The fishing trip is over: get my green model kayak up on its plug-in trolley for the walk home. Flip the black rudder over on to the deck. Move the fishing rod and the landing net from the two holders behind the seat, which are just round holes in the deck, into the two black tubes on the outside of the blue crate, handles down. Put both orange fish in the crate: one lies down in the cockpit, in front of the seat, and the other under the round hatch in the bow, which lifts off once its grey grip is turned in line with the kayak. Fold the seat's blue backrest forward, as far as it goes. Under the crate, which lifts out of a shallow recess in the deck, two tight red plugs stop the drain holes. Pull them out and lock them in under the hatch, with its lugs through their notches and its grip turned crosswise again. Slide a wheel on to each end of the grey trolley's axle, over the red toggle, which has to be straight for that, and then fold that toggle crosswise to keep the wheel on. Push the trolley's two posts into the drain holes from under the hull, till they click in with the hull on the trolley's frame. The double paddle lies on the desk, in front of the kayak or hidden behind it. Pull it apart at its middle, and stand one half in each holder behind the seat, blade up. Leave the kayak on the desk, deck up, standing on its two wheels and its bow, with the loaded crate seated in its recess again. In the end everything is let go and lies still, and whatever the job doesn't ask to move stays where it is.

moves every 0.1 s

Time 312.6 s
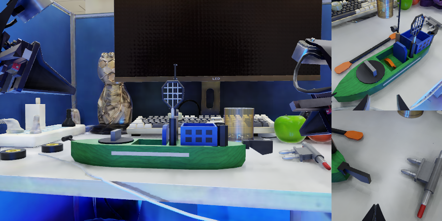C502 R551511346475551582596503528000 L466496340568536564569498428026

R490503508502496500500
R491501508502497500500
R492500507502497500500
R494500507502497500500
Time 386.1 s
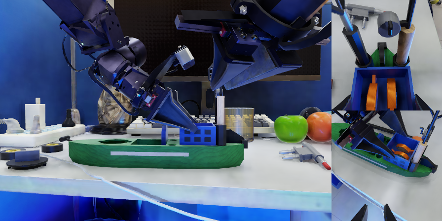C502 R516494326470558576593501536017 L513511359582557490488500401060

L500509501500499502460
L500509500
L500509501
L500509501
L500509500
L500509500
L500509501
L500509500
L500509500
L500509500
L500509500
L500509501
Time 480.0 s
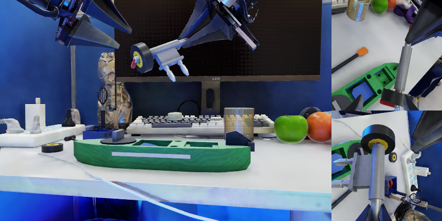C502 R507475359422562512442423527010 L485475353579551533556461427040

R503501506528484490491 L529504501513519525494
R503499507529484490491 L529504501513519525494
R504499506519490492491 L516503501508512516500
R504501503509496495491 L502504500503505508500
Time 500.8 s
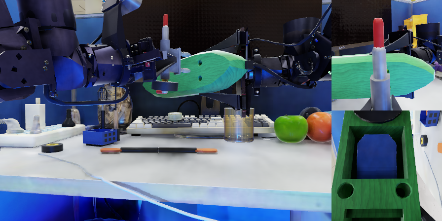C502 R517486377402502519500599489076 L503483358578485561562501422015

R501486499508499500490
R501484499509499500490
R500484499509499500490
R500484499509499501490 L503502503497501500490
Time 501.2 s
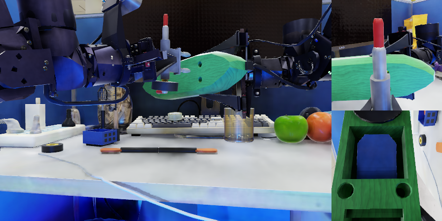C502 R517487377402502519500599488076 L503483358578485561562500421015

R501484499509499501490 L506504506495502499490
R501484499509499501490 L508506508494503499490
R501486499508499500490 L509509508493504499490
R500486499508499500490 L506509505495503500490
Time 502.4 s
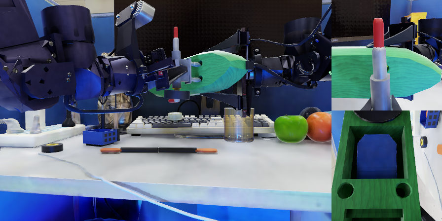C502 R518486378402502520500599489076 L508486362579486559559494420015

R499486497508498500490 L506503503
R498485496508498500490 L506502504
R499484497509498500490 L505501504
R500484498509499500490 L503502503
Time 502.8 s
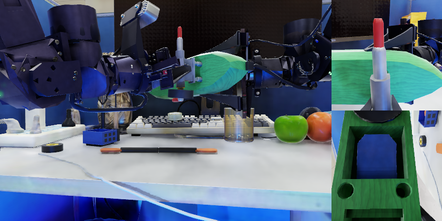C502 R518487377402502519500599488076 L510486363580487559559493419015

R499484498509498500490 L502502502
R499484498509498501490 L501502502
R500483498509498501490 L501502502
R499483498509498501490 L501502502
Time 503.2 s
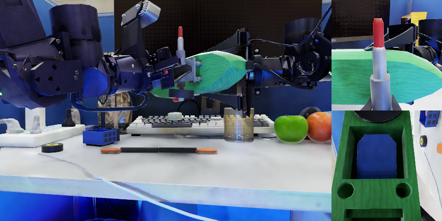C502 R518486377402502519500599489076 L510486363580487559559493419015

R499485498508499500490 L501502501
R500485498508499500490 L501503501
R500485498508499500490 L501503501
R500484498509499500490 L501502501
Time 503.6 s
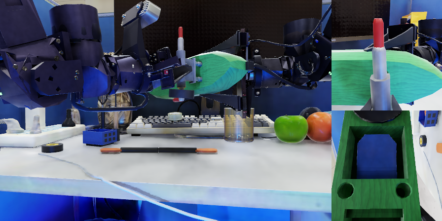C502 R518487377402502519500599488076 L510486363580487559559493419015

R499484498509499500490 L500502501
R500484498509499500490 L500502501
R500484498509499501490 L500502502
R500484498509499501490 L500502501
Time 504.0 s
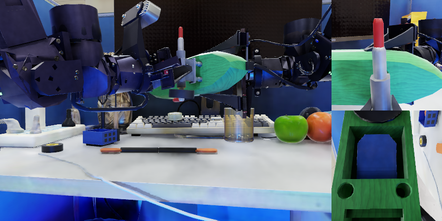C502 R518487377402502519500599489076 L510486363580487559559493419015

R499484498508498500490 L500502501
R499485499508498500490 L500503502
R499485499508498500490 L501502502
R500484498509499500490 L500502501
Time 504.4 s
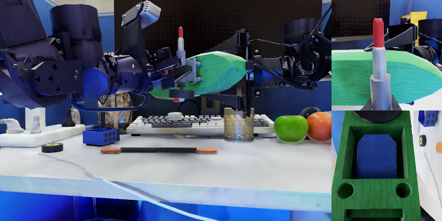C502 R518487377402502519500599488076 L510486363580487559559493419015

R500484498509499500490 L500502501
R499484498509499501490 L504502504
R499484498509499501490 L507502506
R499484498509498501490 L510502508
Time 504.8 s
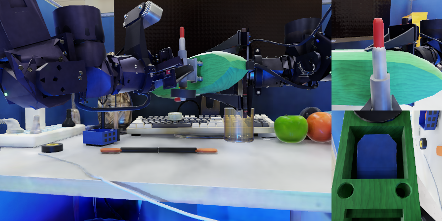C502 R518486378402502522500599489076 L511486365579487559559493420015

R497485495508496500490 L511503508
R496485493508495500490 L511504507
R496485494508496500490 L509504507
R496485494509496500490 L507503506
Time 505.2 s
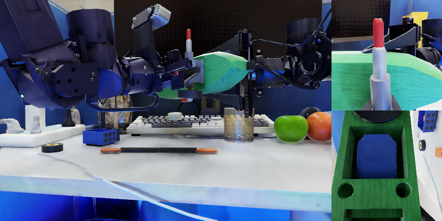C502 R519487379403502523500599488076 L514486367580487559559493419015

R494484492509495500490 L505503504
R492484491509494500490 L503503502
R492484491509494500490 L500502500
R492484490509494501490 L498502498
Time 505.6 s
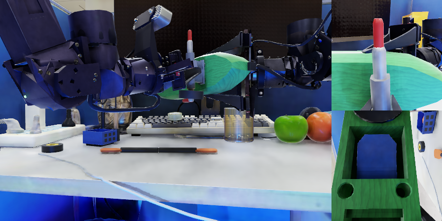C502 R520487379403503523500599488076 L515486367580487559559492419015

R492484490509494501490 L495502497
R493483491509494501490 L495502497
R495484493509495500490 L497502499
R497485495508496500490 L499503500
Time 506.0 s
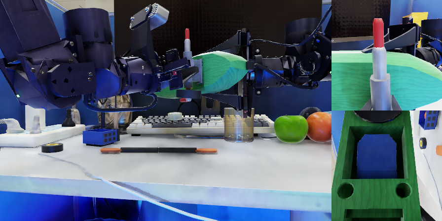C502 R518487378402502521500599488076 L513486366579487559559492419015

R497485495508497500490 L499502501
R497484496509497500490 L499502501
R497484496509497501490 L499502501
R497484496509497501490
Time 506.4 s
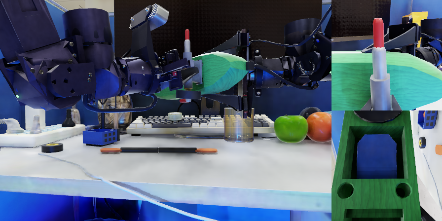C502 R518487378402502521500599488076 L513486366579487559559492419015

R497483496509497501490
R498484496509497500490 L499502501
R498484496509497500490 L500502501
R498485496509497500490 L500502501
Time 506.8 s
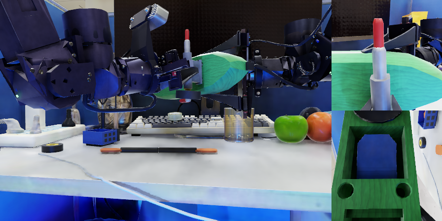C502 R518487378402502521500599488076 L513486366580487559559493419015

R498484496509497500490
R498483496509497500490
R498483496509497501490
R498483496509497501490
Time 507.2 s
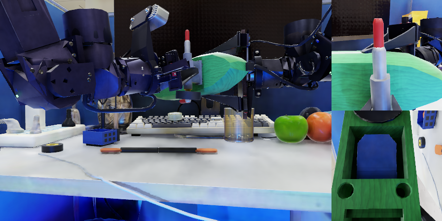C502 R518487378402502521500599488076 L513486366580487559559493419015

R498482496509497501490
R498483496509497500490
R498484496509497500490
R498484496509497500490 L502501503
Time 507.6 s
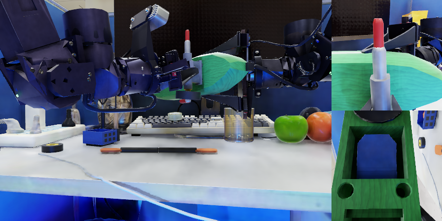C502 R518487378402503521500599488076 L513487366580488559559493419015

R498483496509497501490 L505500505
R498482495509497501490 L508500507501500500490
R498482495509496501490 L508500508
R495484492508495500490 L506501505
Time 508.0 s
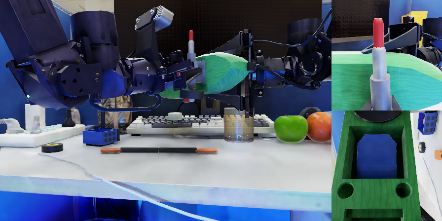C502 R520487380403502524500599489076 L515486368580487558558494419015

R492484490508494500490 L503501503
R491484489508493500490 L502502502
R491483489508493501490 L502501501
R491483489508493501490 L499500499
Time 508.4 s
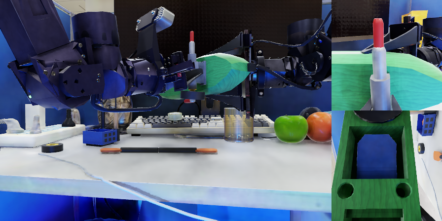C502 R520487380403503524500599489076 L515486368580487558558493419015

R491483489508493501490 L496500498
R491484489507493501490 L494501496
R493484489507493501490 L493501496
R495484491508494501490 L493501496
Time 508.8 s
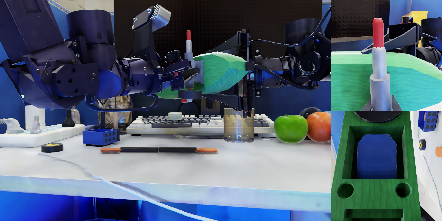C502 R518487378402502521500599488076 L514486367580487559558493419015

R497484493508495500490 L495501497
R498484495509497500490 L497501498
R499484497509498500490 L498500500
R500482497510498501490
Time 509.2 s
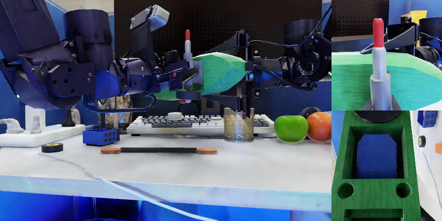C502 R517487378402503520500599488076 L513487366580488558558493419015

R500482497509498501490
R500482497509498501490
R500483497509498500490
R500484497509498500490
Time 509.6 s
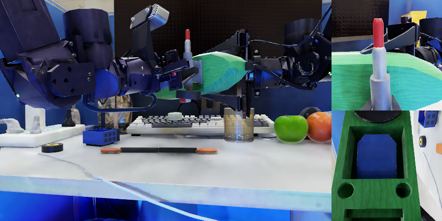C502 R517487377402502520500599488076 L513486366580488558558493419015

R500484498509498500490
R500483498509498501490
R500482498509498501490
R500482498509498501490
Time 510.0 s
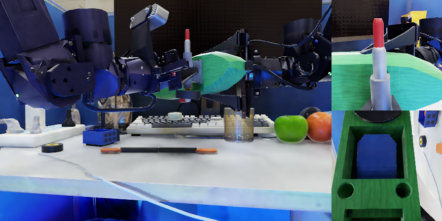C502 R517487377402502520500599488076 L513486366580487558558494419015

R500483498509498500490
R500484498509498500490
R500484498509498500490
R501483498509498501490
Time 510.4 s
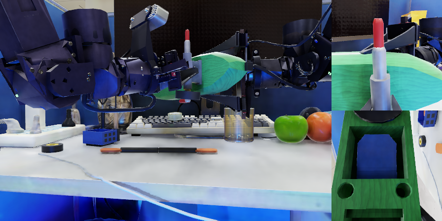C502 R517487377402502520500599488076 L513487366580488558558493419015

R501483498509498501490
R501483498509498501490 L499500501501500500520
R501484498509498500490 L500501501500500500520
R501484498509498500490 L500501500500501500517
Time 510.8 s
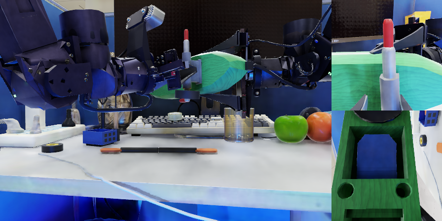C502 R517487377402502519500599488076 L511486368579487560560494420032

R500484499509499500490 L505501495
R500483499509499500490 L506501494500503500500
R500483499509499501490 L506501494500503500500
R500482499509499501490 L506501494500503500500
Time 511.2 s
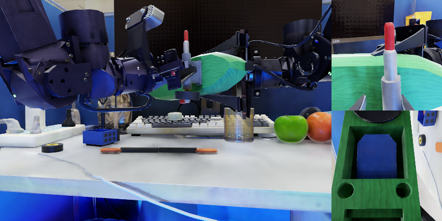C502 R517487377402502519500599488076 L511486368578487561560494421034

R500482499510499501490 L496503487500503500500
R500484499509499500490 L486505480500504500500
R500484499509499500490 L478504477500504500500
R500484499508499500490 L476501477501503499500
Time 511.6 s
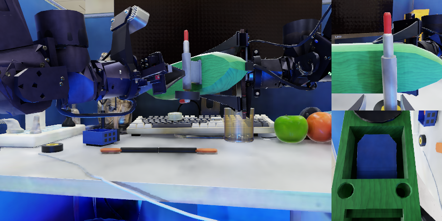C502 R517487377402502519500599488076 L504488362579488560560494420034

R500483499509499501490 L475503481499501500500
R500483499509499501490 L475505484498501501500
R500482499510499501490 L472509496494496503505
R500484499509499500490 L471513504490493505505
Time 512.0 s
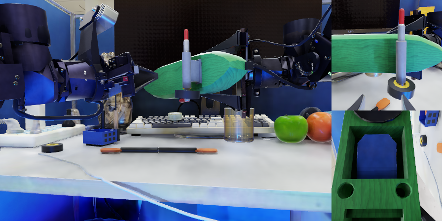C502 R517487377402502519500599489076 L492490359576492565565493424037

R500484499508499500490 L480512506491494505500
R500484499508499500490 L479515508490493506500
R500483499509499501490 L475518509488492507500
R500482499510499501490 L479515507490493506500
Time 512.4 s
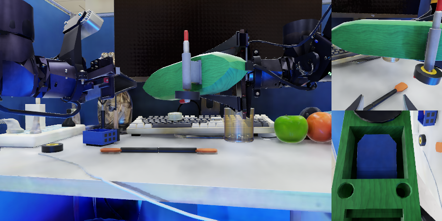C502 R517487377402502519500599488076 L482494363567505574574489433038

R500482499510499501490 L478517507490492506507
R500484499509499500490 L475519508489492507507
R500484499508499500490 L478515507491493506500
R500484499508499500490 L477516507490492506500
